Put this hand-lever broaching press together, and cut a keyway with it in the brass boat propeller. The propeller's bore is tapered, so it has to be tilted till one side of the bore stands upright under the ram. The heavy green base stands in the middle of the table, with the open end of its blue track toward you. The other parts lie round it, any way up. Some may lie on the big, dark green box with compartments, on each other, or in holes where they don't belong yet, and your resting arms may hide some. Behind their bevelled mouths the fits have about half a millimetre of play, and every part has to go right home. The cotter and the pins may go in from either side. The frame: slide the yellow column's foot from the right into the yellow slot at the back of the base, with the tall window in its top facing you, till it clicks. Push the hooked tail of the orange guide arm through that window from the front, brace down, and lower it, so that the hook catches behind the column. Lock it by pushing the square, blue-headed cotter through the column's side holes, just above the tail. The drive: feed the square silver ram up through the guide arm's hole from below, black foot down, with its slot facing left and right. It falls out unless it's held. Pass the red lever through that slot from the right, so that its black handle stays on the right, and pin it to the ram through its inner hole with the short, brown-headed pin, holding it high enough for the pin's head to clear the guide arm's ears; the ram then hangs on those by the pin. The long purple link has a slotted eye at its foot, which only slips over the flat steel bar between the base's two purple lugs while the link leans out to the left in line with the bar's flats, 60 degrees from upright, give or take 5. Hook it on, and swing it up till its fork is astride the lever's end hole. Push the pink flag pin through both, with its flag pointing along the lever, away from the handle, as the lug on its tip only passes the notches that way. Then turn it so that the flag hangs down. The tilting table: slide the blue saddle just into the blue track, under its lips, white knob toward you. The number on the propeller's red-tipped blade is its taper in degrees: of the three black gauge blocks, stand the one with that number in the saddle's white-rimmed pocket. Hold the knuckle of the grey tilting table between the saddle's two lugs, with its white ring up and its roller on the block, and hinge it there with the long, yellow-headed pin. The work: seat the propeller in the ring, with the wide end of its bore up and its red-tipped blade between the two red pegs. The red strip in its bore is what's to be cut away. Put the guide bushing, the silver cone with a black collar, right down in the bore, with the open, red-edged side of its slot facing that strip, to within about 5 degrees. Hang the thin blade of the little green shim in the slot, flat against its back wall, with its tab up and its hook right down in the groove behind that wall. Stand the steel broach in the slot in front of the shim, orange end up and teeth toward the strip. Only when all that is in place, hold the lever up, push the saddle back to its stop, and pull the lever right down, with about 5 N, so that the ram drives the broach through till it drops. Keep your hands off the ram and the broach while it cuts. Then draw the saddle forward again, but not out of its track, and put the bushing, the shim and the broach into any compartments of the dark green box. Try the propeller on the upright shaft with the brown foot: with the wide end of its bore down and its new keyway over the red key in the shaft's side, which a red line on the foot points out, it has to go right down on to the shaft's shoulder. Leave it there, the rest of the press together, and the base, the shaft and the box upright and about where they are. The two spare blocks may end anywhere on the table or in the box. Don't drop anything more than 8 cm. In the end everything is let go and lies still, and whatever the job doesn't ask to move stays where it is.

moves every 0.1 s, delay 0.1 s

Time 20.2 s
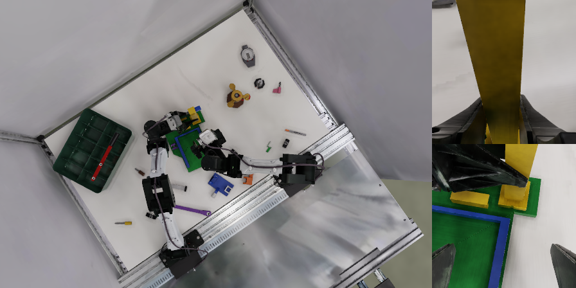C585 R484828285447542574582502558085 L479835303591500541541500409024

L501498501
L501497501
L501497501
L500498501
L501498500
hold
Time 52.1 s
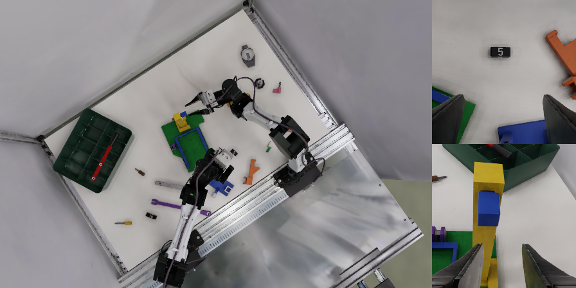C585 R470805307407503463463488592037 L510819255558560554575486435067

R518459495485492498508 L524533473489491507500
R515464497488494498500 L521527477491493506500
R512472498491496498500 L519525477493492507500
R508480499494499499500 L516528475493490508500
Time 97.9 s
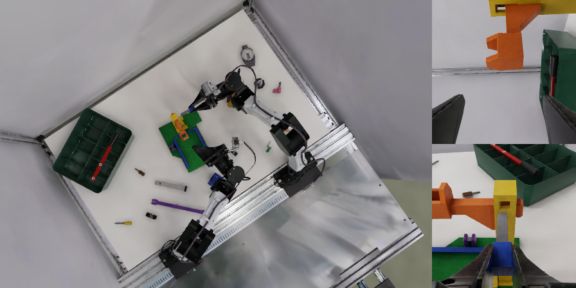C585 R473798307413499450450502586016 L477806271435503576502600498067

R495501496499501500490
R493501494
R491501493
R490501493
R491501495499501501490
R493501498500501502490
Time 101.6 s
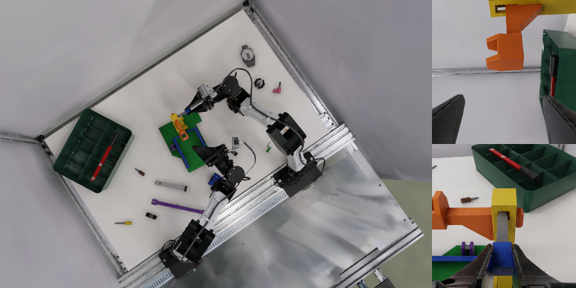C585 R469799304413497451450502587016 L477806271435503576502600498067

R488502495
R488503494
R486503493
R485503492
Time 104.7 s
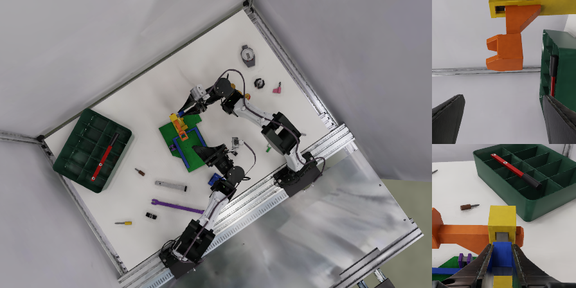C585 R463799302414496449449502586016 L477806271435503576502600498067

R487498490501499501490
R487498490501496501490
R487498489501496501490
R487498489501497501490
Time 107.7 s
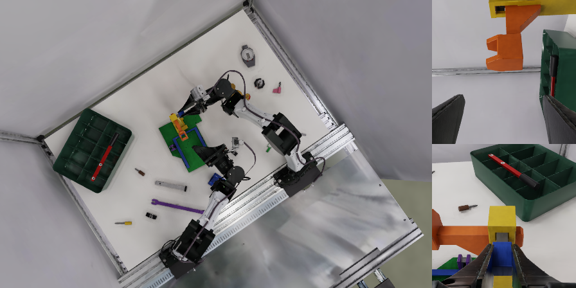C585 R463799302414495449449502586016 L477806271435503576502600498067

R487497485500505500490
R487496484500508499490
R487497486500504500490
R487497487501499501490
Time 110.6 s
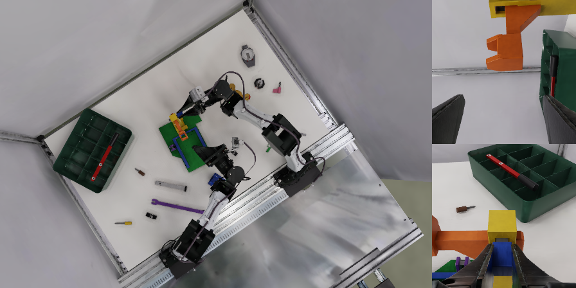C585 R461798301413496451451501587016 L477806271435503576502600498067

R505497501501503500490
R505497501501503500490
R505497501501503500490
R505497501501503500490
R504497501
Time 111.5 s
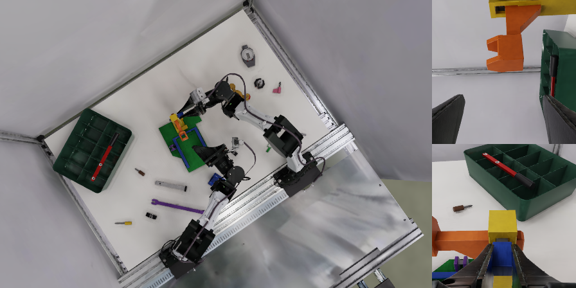C585 R462798301412497453453500588016 L477806271435503576502600498067

R502497501
R502497501
R502497501
R502497501
R502497501
R502497501
R501497501
R501497501
R501497501
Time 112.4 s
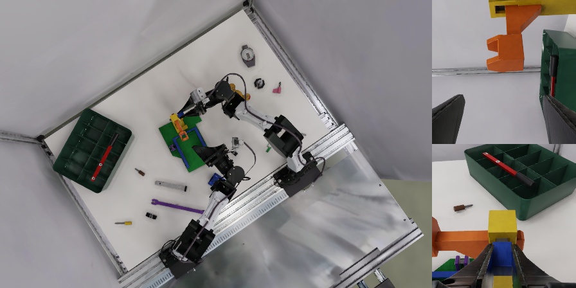C585 R462798301412497453453501588016 L477806271435503576502600498067

R500497500
R500497500
R500498500
R500498500
R500498500
R497498499
R494497498500499501490
R492497497501498502490
R492497498
R490497496
R488498495
R488498495
R486498494
R484498492
R482498491
R480498490
R480498490501498502490
R481498489
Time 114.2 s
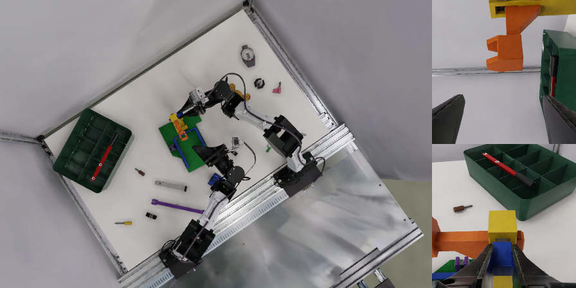C585 R461798301411497454454502589016 L477806271435503576502600498067

R480498489
R480498489501499502490
R480498489
R480498489
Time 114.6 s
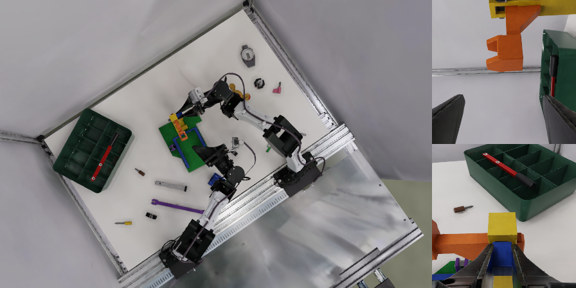C585 R461798301411497454454502589016 L477806271435503576502600498067

R480498489
R500500500500500500490
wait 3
R499500499500500500530
R499500499500500500530
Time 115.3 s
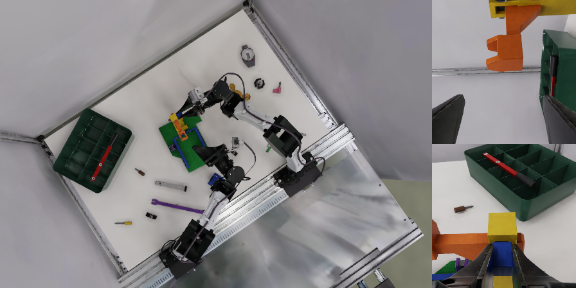C585 R461798301412497453453502588016 L477806271435503576502600498067

R499500499500500500527
R499501499
R498502499
R498503499
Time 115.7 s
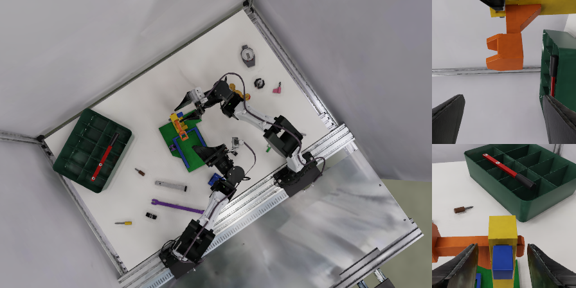C585 R461798300412497453453502588045 L477806271435503576502600498067

R499502499
R499502499
R499502499
R499502499
R499502499
R499502500
R499502500
R499502501
R499502501
R499502501
R500502501
R500502501
R500502501
R500502501
R500502500
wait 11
R503503500499500499500
R507504500497499498500
R512502504497500497500
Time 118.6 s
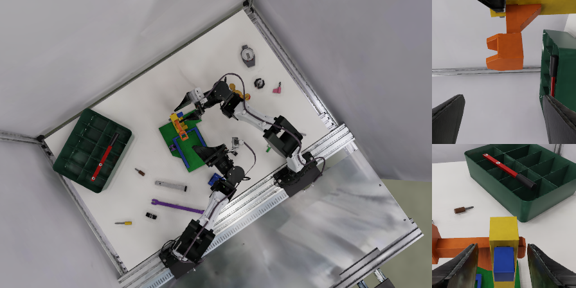C585 R461798300412497454453502588045 L477806271435503576502600498067

R517497508498500498500
R522490512
R527484513
R526478512 L489497491496502497477
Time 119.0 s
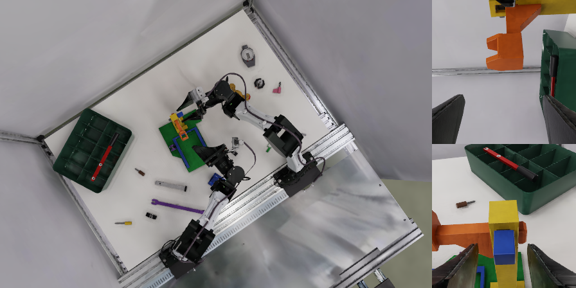C585 R463801302411499455455506589045 L477806271435503576502600498067

R524473509502498502500 L478493482492504494477
R521474507502498502500 L468490474489505492482
R515480502501498501500 L465493466488504489500
R511485500 L464506464486502489500
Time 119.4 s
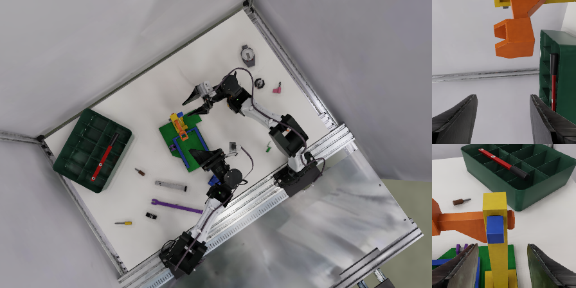C585 R469797306410498456456503590045 L473801266439509579507600494044

R509487499 L468522461482502491500
R508488499 L468528482479503490500
R508488499 L466525504477504488500
R507488499 L474519512482503490500
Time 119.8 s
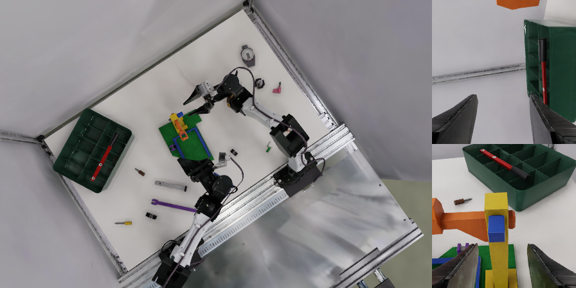C585 R469796306411498455455503589045 L463801258444525579517597482044

R506489499 L478510522486505488500
R504492499 L483509528488507487500
R502497501 L481509533488508486500
L473505535488507485500
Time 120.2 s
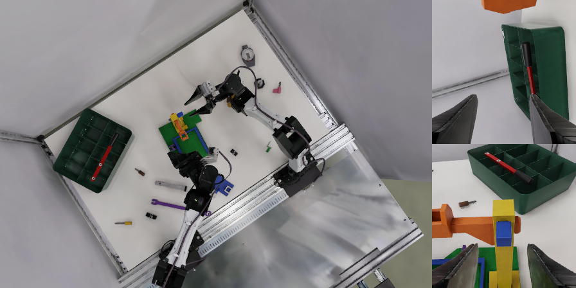C585 R471793305411498454454503589045 L455803263449541576527591469044

R499502501 L473505534488509485500
R499502501 L476505531489510485500
L474504528490511484500
L472504524491511483500
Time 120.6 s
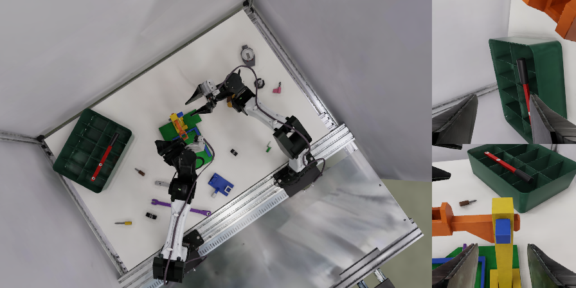C585 R472793306411498454454504589045 L445801273459553575539584462044

L474503521492511484500
L471500518494511483500
L471498515495512482500
L473498512495512482500
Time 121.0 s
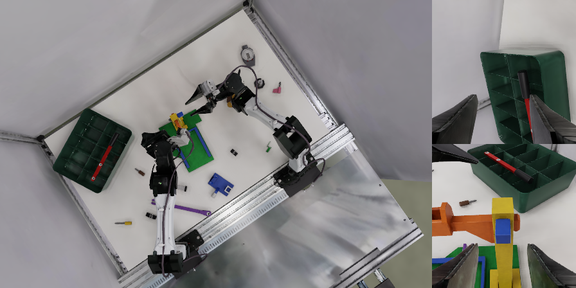C585 R472793306411498454454504589045 L434799279472561574549576456044

L471495508497511481500
L472494506498512481500
L475495504499512481500
L472498499500511480500
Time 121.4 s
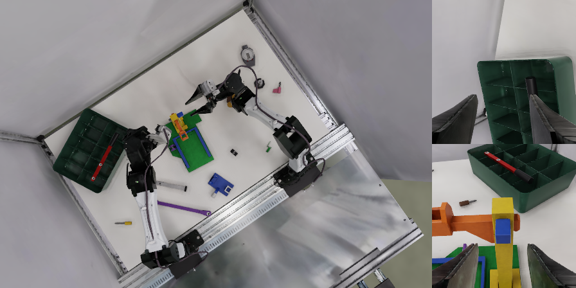C585 R472793306411498454454504589045 L421795282487564576558567454044

L471502495500511479500
L478505494500510482500
L481517493499509482500
L485528492497508482500
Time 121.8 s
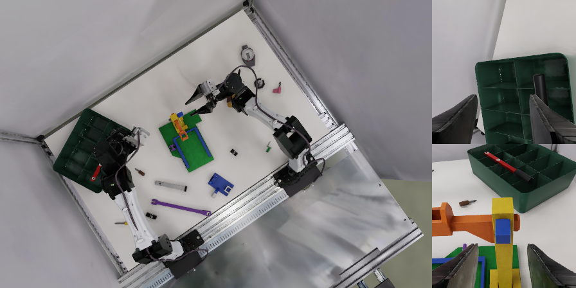C585 R472793306411498454454504589045 L409793280500563577566558453044

L485535493496507482500
L483538492497506482500
L478538488497504482500
L479536486498503481500
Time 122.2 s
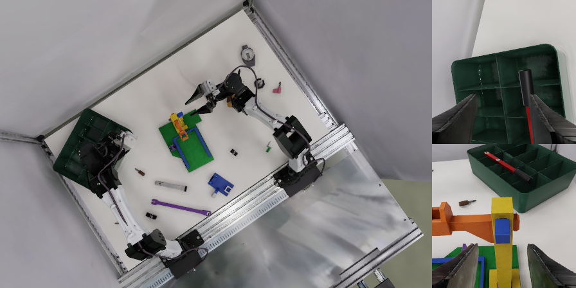C585 R472793306411498454454503589045 L402802277511565575572547449044

L489527490499503485500
L489527490500503484500
L488525488501503483500
L484531484501502480500
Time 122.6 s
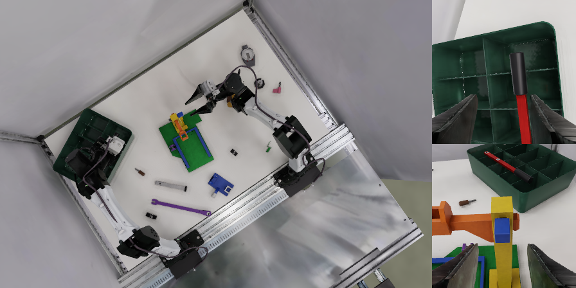C585 R471793306411498454454504589045 L395810273518564574578537449044

L488527487500502483500
L486526483502501483500
L490521484504501483500
L489519484505501482500
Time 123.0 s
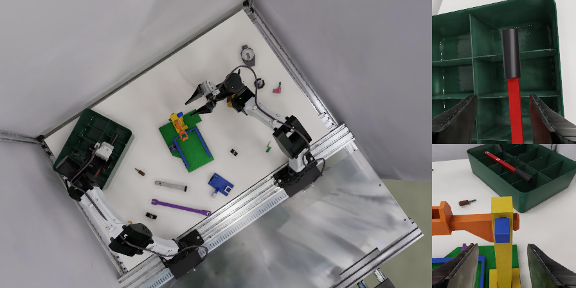C585 R471793306411498454454504589045 L389819268525562574583526451044

L493519486504501483500
L494520486503500483500
L498514489504501485500
L499510490504501487500
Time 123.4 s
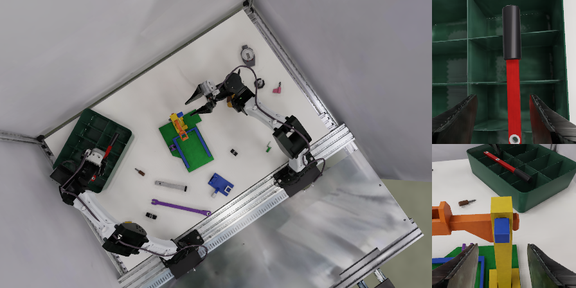C585 R471793306411498454454504589045 L384824263529557577587518454044

L500510491504501487500
L500510491503501488500
L500509492503501489500
L501507493503501489500
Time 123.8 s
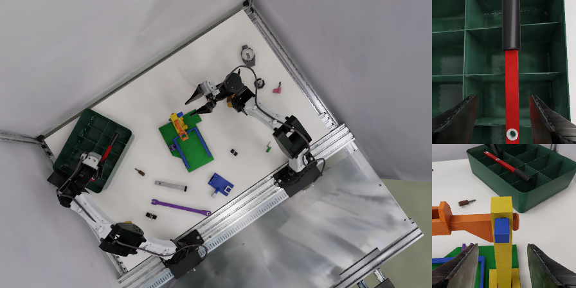C585 R471793306411498454454504589045 L382826261532554578588513455044

L501506494503501490500
L500505494504500490500
L501504495503500491500
L503502496503501492500
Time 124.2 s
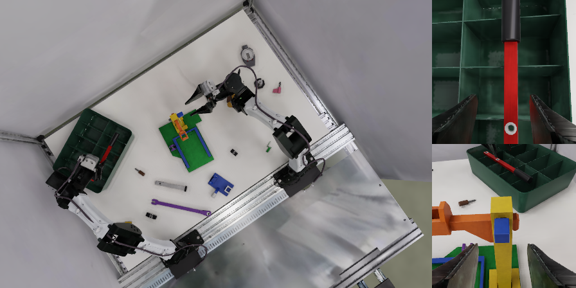C585 R471793306411498454454504589045 L381828259533552579589510456044

L505503498502501492500
L506503499502502493500
L505503499502501493500
L505502499502501493500
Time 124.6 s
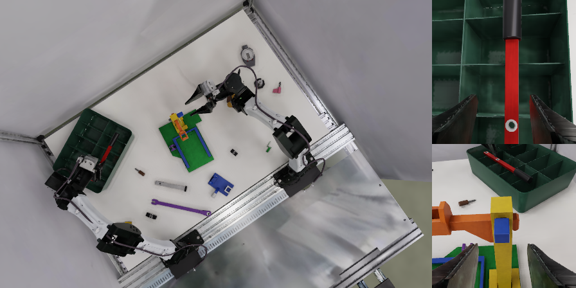C585 R471793306411498454454504589045 L380828259534551579589509456044

L504501499502501494500
L503500498501501496500
L501498499
L501498500
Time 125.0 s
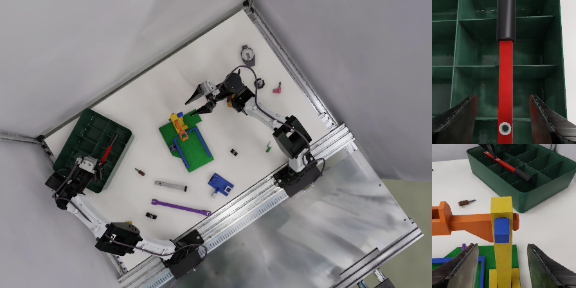C585 R471793306411498454454504589045 L382829258537548580589505456044

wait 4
L503506501499500499500
L507511503497500499500
L509517508497500497500
L509522510497500496500
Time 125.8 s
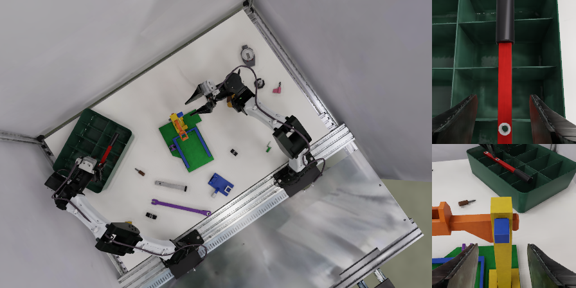C585 R471793306411498454454503589045 L382828258538547580589505455044

L510523513497500496500
L509521512497500497500
L507518510497500498500
L503514509
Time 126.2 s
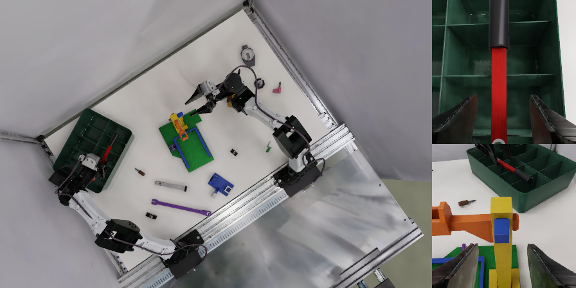C585 R471793306411498454454503589045 L384833261540547579589502454044

L502514509
L502513508
L501511509499499500500
L501510510500498501500
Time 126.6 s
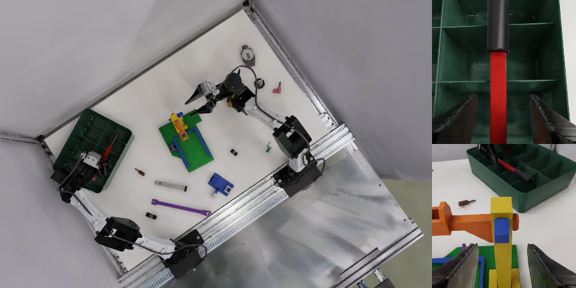C585 R471793306411498454454503589045 L385835263541547578589501454044

L500511510
L501511508
L502508506
L502507504
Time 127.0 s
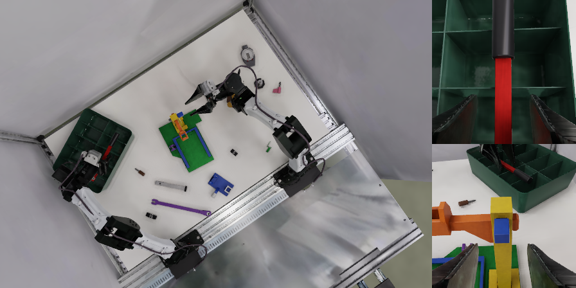C585 R471793306411498454454503589045 L384836265540546579589502454044

L502508502
L503508502
L503508502
L502507501
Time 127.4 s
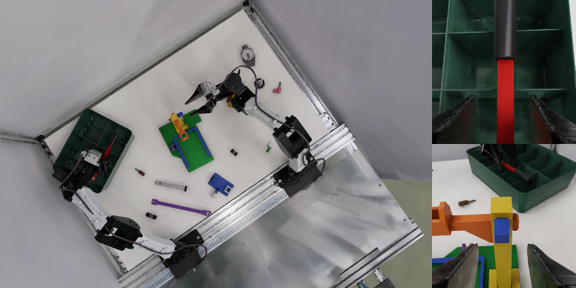C585 R471793306411498454454503589045 L384836265539546580589502455044

L500504501
L498502500
L498502499
L499502499
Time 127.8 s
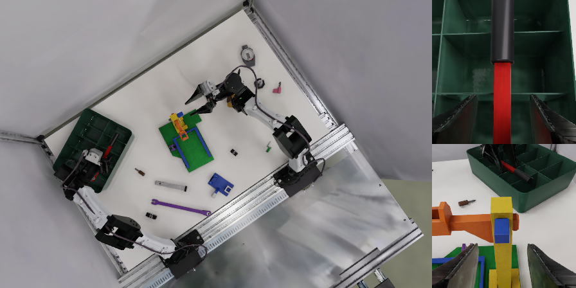C585 R471793306411498454454503589045 L385837266539547579589501455044

hold
hold
hold
L500499500500501500460
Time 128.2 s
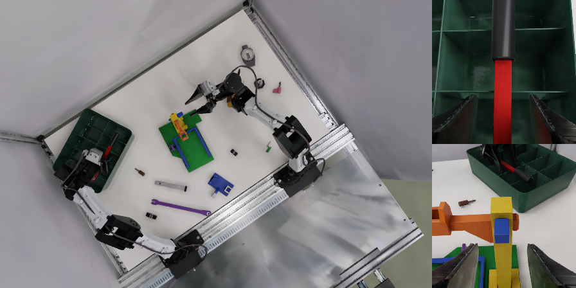C585 R471793306411498454454503589045 L385838266539547579589501455044

L500499500500501500460
L500499500500501500468
L500499500500500500487
L500499500500500500487
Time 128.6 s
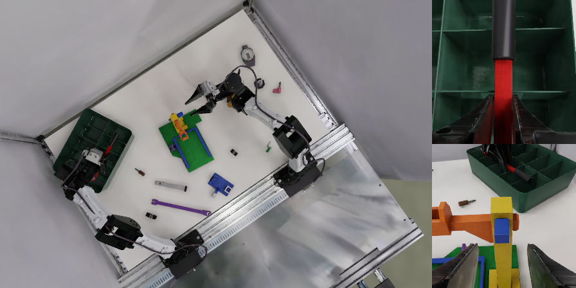C585 R471793306411498454454503589045 L385838266539547579589501455014

L500499500500500500487
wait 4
R504488493504503501500 L500494500502501501490
R509476485507506501500 L499489500503501503490
R510474484507506501500 L499488501503501504490
R518467478510508501500 L500477500503501504490
R523470478512510500500 L502466500503501504490
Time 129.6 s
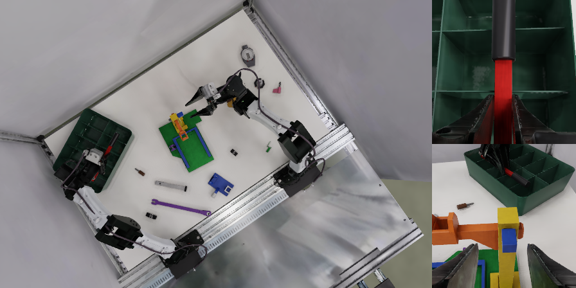C585 R472787303410499457457498590045 L385838266539548579589502455014

R528484477511512496500 L513457502504503507490
R529490477511512495500 L523448506507505511490
R525498483509510494500 L526448507509506513490
R524507486508509493500 L535449506511507515490
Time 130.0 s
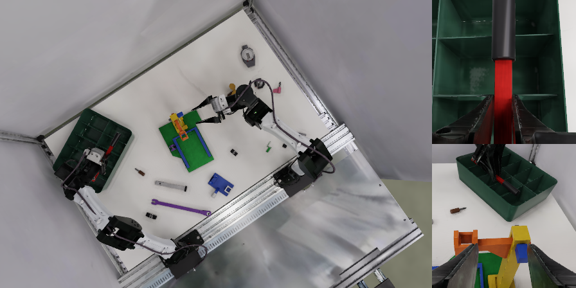C585 R480775295406502466466486593045 L388834266540549577588502453014

R524514488507508492500 L535455505512508516490
R526517486507508491500 L537462503513508517490
R521514488506506493500 L524467505512506515490
R522511487507505494500 L525467504513506517490
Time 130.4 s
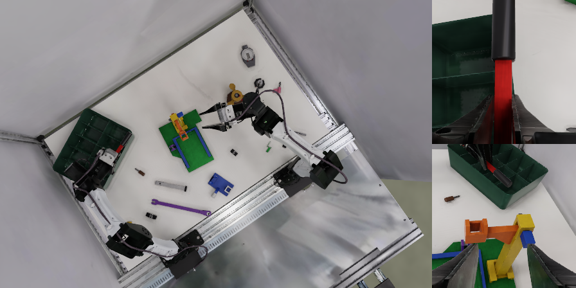C585 R486774291404508473472480594045 L401826266542549576583512446014

R524513487507505494500 L526466503514506518490
R528518485507505492500 L535468499515507518490
R523515487506504493500 L527468501514506516490
R523515487507504493500 L526467501516506516490
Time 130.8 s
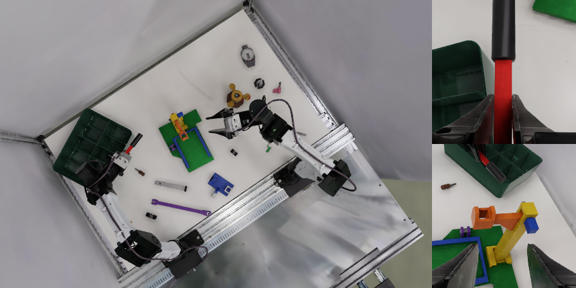C585 R492774287403513479476474593045 L412822265543549576578522442014

R524519488507504493500 L526471499517506517490
R528524486508504491500 L534475493516506517490
R523521489506503493500 L527475497515506515490
R524519489507502493495 L526473497517506516490
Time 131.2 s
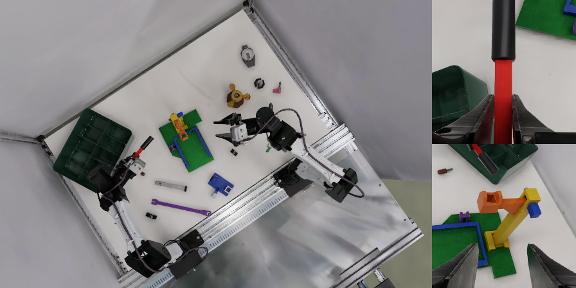C585 R498775283403518485480467592045 L422820262544547577571534439014

R525523489507502492495 L525475495518506516490
R529527487508503490500 L534482489517506516490
R523524488506502492500 L527480493515505514490
R524524488507501492500 L526479494518506515490
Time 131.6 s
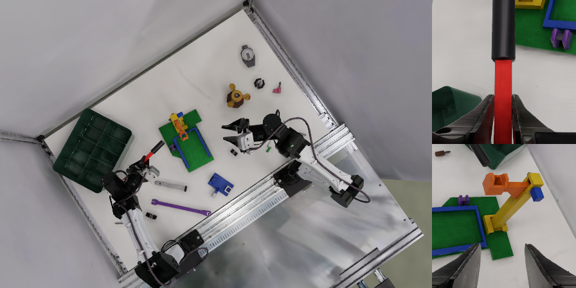C585 R505776279403523490481460590040 L433818258545545577564545437014

R525528490507502491500 L525481493519506515490
R529532489508502489500 L530487488519506515490
R522526491506501491500 L538483491520509516490
R514520495503500493500 L538477497523509518490
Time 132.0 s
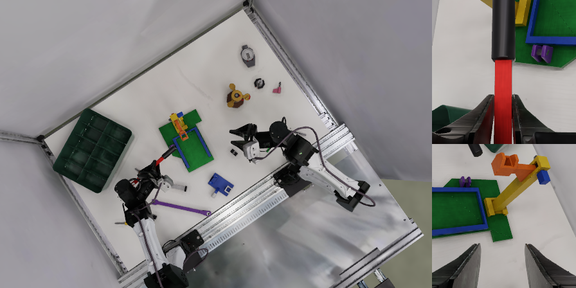C585 R512779276404529494481454587040 L443818253547542578555556438014

R505519499500500495500 L529477502521508516490
R502518499499499496500 L529475509521508516490
R501516499499499496500 L527472516521508516490
R501515499499499497500 L524473517519507515490
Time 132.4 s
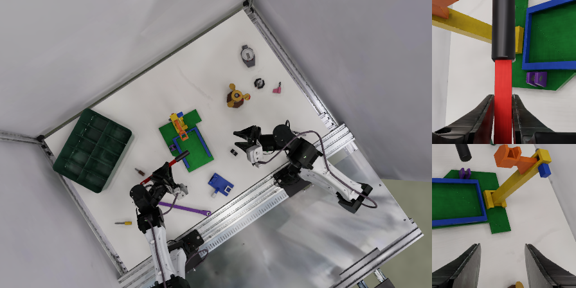C585 R514780275405531496481452585040 L454816253551537577541569440014

R501513499499499497500 L523469521519507514490
R500508499 L520464525519506513490
R500503499 L522459531520506513490
L517458530519505511490
